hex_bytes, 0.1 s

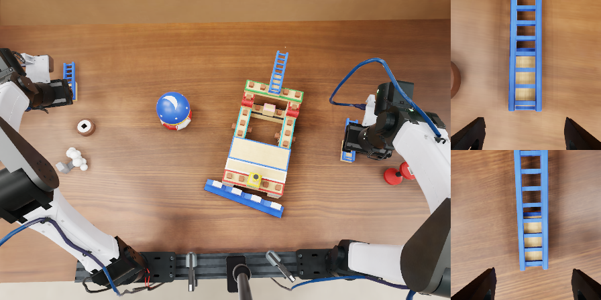R 348 698 236, 10 98 17, 97 -6 -24, 56. L -465 715 394, -8 87 49, 99 0 16, 55. Camera 780, 0 95 30, 100 0 0

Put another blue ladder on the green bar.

7E581381180D7F3803650800800800800800800665
